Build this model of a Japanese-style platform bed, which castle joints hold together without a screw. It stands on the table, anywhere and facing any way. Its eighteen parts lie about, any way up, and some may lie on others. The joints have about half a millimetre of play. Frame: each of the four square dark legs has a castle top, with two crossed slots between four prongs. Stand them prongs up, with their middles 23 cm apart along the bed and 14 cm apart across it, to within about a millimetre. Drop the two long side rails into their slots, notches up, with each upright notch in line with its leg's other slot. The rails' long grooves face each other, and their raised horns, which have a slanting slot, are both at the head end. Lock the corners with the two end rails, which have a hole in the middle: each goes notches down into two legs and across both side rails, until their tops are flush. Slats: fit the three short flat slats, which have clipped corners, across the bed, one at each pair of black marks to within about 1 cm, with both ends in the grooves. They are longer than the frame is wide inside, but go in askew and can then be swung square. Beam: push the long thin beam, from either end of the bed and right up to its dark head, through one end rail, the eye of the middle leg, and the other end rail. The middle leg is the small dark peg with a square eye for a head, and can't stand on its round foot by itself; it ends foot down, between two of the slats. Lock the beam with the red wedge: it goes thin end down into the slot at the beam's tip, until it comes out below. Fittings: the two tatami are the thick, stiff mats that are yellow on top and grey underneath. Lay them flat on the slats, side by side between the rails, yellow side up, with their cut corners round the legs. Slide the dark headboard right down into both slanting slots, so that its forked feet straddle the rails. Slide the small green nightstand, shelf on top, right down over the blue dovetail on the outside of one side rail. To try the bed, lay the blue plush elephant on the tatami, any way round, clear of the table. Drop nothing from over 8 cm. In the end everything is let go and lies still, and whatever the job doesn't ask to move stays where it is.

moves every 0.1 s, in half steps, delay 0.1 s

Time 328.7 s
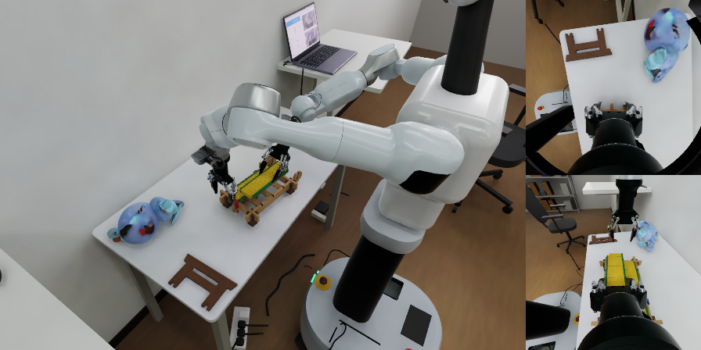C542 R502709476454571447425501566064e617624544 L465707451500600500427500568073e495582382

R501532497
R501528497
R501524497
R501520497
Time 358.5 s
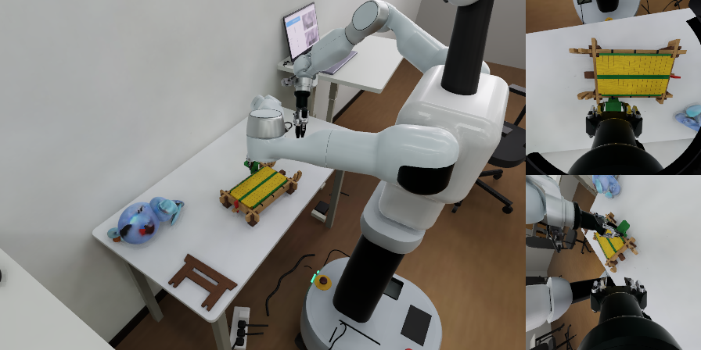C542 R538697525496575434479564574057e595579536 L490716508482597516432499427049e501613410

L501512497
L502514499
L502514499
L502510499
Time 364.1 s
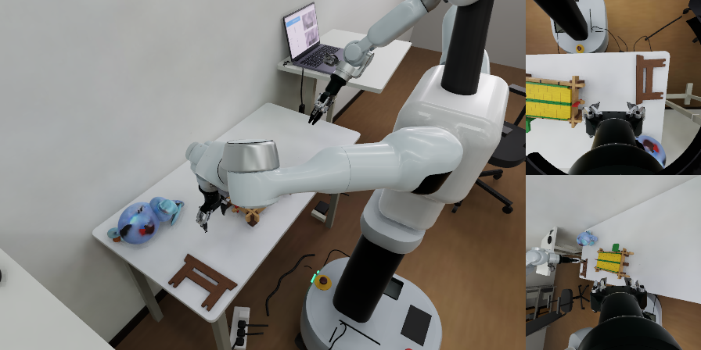C542 R545671514449576460537561570057e647549533 L456715427496600506441502420082e495592355

L478512452
L476518446496498498500
L474526429495496496500e501482509
L478514452
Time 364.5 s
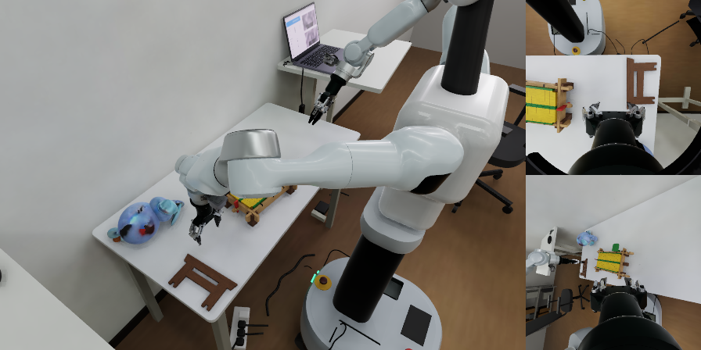C542 R545671514449576460537561570057e648550533 L453717419497600505442502419082e496588355

L479512454496498501500
L478518450498498497500e498494508
Re508508504 L478524438498496497500e499494513
Re508508504 L477516448
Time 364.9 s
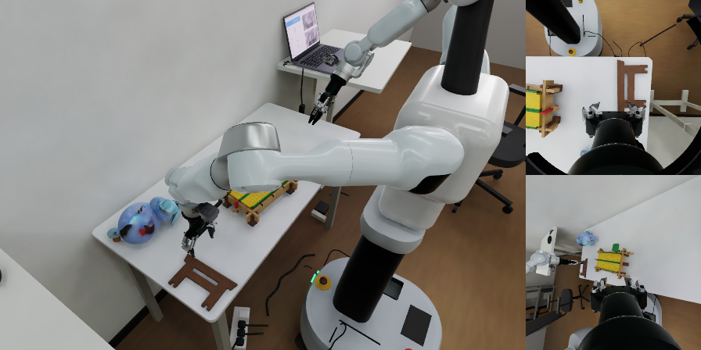C542 R545671514449576460537561570057e648550534 L449721409499600503443502418082e496586356

L484518470497500499500
L491524480e494500531
L495526479e492496539
L495518482496500501500
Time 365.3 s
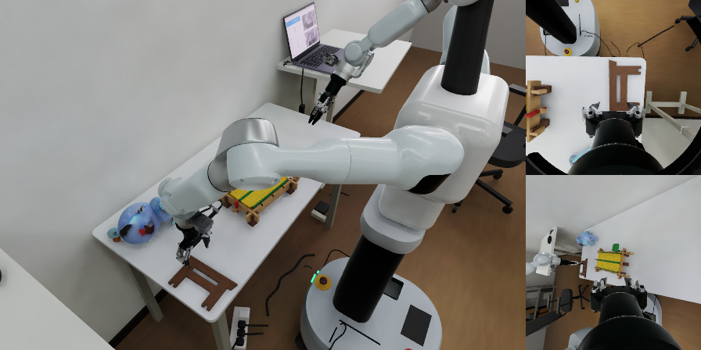C542 R545671514449576460537561570057e649551534 L445725401500600502444502418082e495586359

L493514486
L496514491
L498516489e496496537
L498514489499500498500e496492544
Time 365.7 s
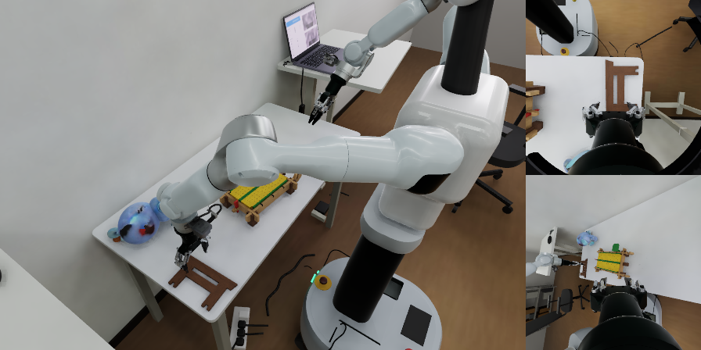C542 R545671514449576460537561570057e649551534 L444728399500600502444501417082e495586363

L496512486
L494506492
L501506497
hold
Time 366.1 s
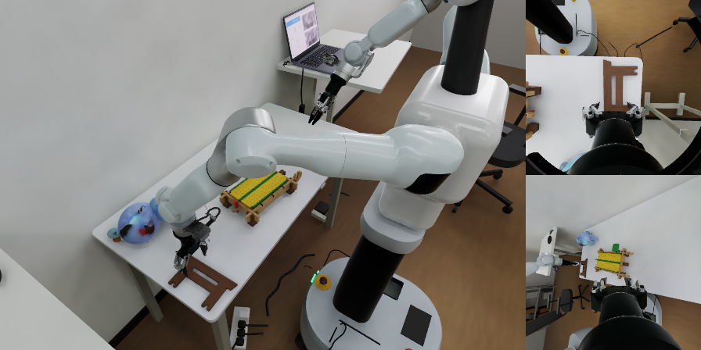C542 R545671514449576460537561570057e649551534 L443730398500600501444501417082e494586367

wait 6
L502514499
L503524501
L503524501
L499518503e496506534
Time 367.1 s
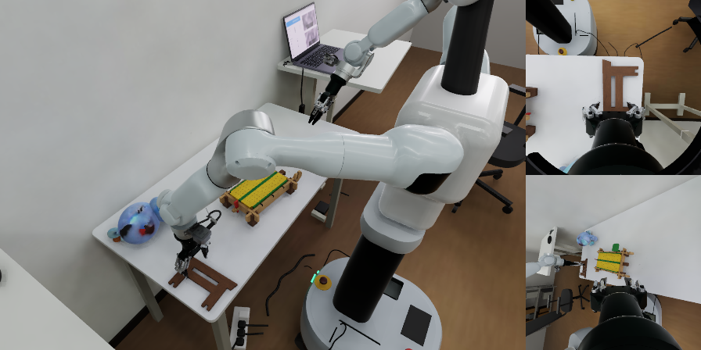C542 R545671514449576460537561570057e649551534 L444733397500600500444500417082e494588369

L499516503e498502540
L498516494
L498514494
L499514498
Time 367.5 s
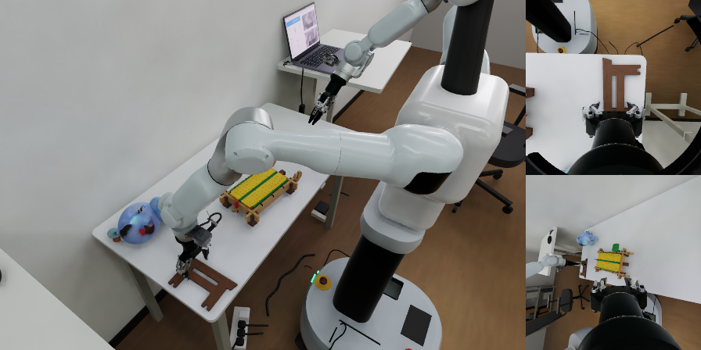C542 R545671514449576460537561570057e649551534 L444736398500600501444501417082e493589374

L500514500e500508524
L501510502e500504529
L499504496
L498500497
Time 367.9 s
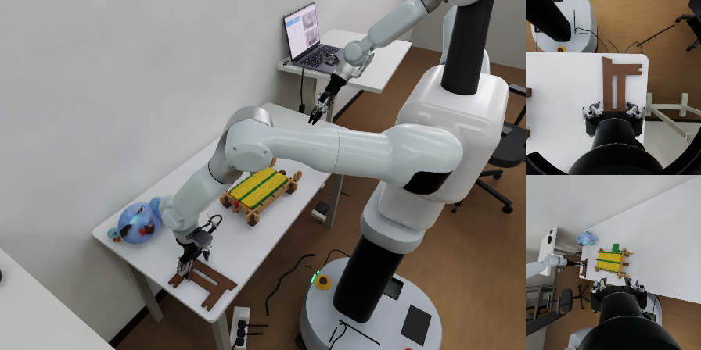C542 R545671514449576460537561570057e649551534 L444738398500600501444501417082e493590377

L499500498500498500460
L500500500500498500460
L500500500500500500460
L500500500500500500460
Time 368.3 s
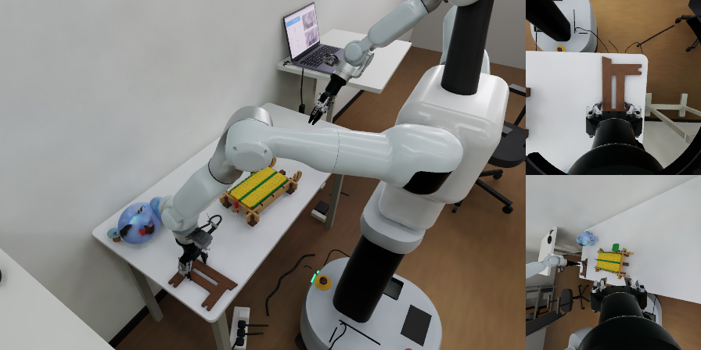C542 R545671514449576460537561570057e649551534 L443738398500600501444501417068e493590378

L500500500500500500460
L500500500500500500460
hold
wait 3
R483506475500500500467 L506472506
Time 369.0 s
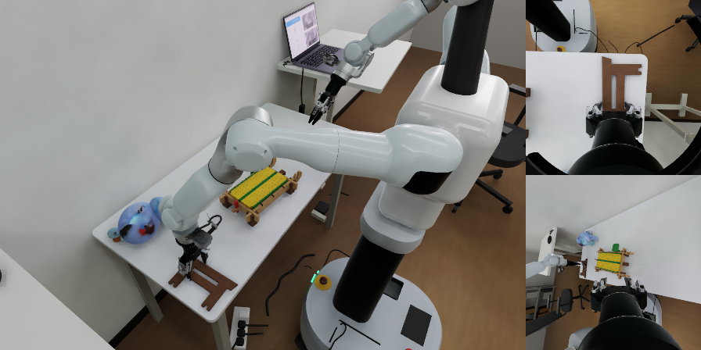C542 R545671514449576460537561570057e648551534 L443738398500600501444501417068e493590378

R467512450500500500467 L511446512502500499490
R473512449499498498476 L507446514
R474516447499496498493 L521460527508498494490
R466516446e462516511 L538468542513498491490e508466509
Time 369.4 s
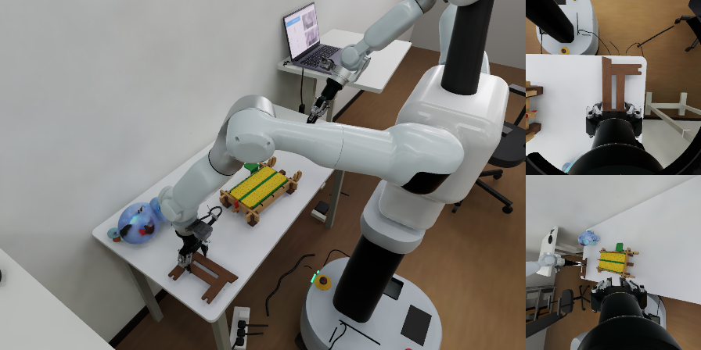C542 R539672507448576460537562569025e643551535 L445730400501600502444502417068e494583376

R463518434e460522515 L544466555515498490490e509464513
R477512455 L526480531507500496490
R479514454 L526480531508500494490
R468516449 L536476543512500492490
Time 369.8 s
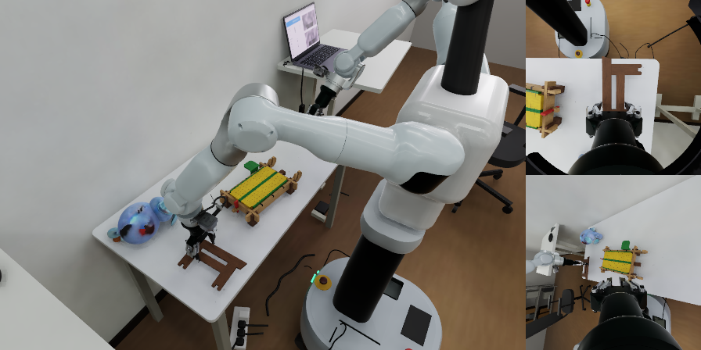C542 R533674498448576460537562570024e636554537 L452725408506599510445512417068e496578377

R464516432e459536518 L543468558514498493490e509470506
R480514456e488544525 L529480536509498496490e507478514
R477518462 L528480532508500494490
R472530466 L534474540512500492490
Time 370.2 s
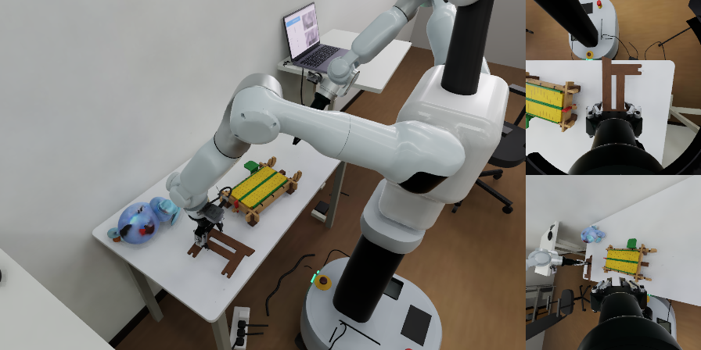C542 R527677488449576460536561570024e630559539 L458721417510598518447521418068e497574378

R468538459e455550518 L542468556513500491490
R481526472e484554523 L527480537508500494490
R494510487 L529480536510500493490
L537474545512498492490e508480509
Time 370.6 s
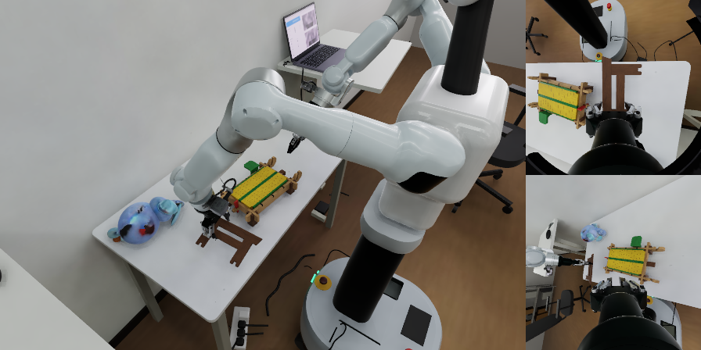C542 R523681482449576460536561570024e624566542 L464716425514596525448529419068e498571378

Re516528513 L543466558516498492490e511476512
Re518534517 L528480534509500496490
L527482530507500496490
L535476541510500493490
